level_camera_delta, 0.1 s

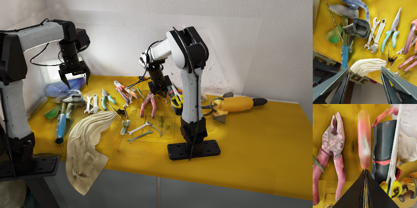R 35 647 882, 26 94 20, 93 -30 19, 5. L -341 532 808, 0 100 -1, 89 1 46, 70. Camera 696, 0 62 78, 100 0 0

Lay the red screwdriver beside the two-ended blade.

R496486456502498508495 L500500500500500500501
